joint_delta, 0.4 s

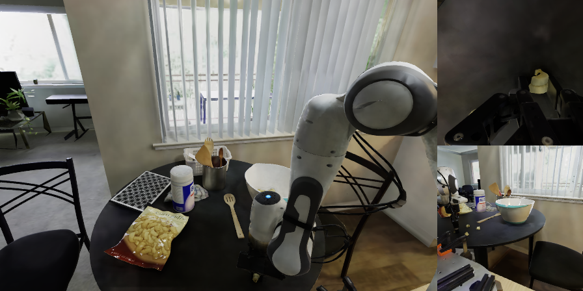R joints 36 29 -1 -148 -10 178 79, 329 245 14, 0 -1 -100, 55 84 -1, 26. Camera -89 521 736, 87 -26 -42, -28 -96 2

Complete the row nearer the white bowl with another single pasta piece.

R362380579484536398420500
